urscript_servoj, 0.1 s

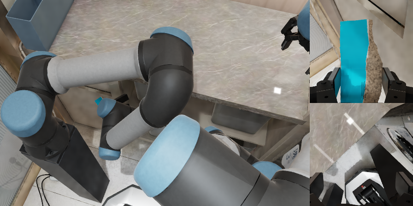R joints -204 -116 115 -89 -91 19, 329 -339 314, -2 -1 -100, -67 -74 2, 85. L joints -255 -18 138 -171 -64 -136, 272 258 -268, 27 66 -70, 82 -54 -19, 48. Camera -219 -115 947, 44 14 -89, 30 -95 0
servoj([-3.5591, -2.0264, 2.0142, -1.5460, -1.5871, 0.3254]) # right
rq_move(0) # right
servoj([-4.4491, -0.3130, 2.4093, -2.9878, -1.1173, -2.3731]) # left
rq_move(111) # left

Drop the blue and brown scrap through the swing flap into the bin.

servoj([-4.4258, -0.2987, 2.4202, -2.9766, -1.1047, -2.3975]) # left
rq_move(231) # left
